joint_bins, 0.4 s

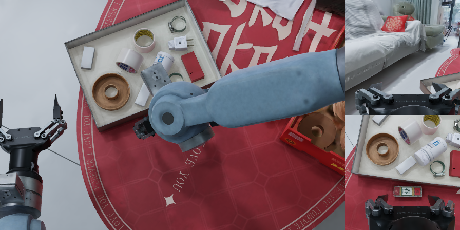R joints 34 63 -91 105 147 -14 54, 445 -44 39, 24 6 -97, 24 -97 0, 84. L joints 73 -80 -31 -114 -8 24 7, 534 198 127, 94 -17 -29, -18 -98 -1, 104. Camera 164 7 1101, 26 -7 -96, -26 -97 0

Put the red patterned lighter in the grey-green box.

123 131 126 122 121 129 124 208 128 128 128 128 128 128 128 255
